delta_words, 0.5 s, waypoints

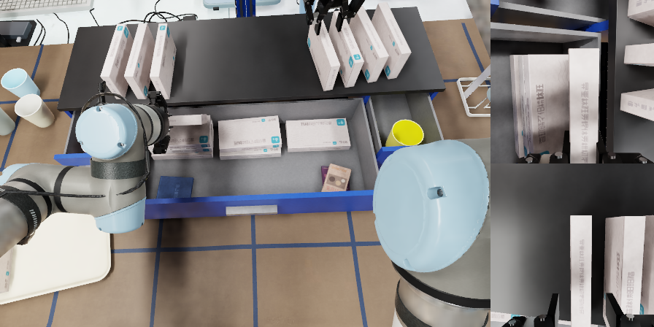R 161 536 578, 0 100 0, 99 0 17, 45. L -216 628 399, -1 82 57, -1 -57 82, 21. Camera 808, -5 91 41, 100 5 0

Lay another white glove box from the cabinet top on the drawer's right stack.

R down 30 close 1 L right 2 down 24 away 17 tipaway 0 close 11
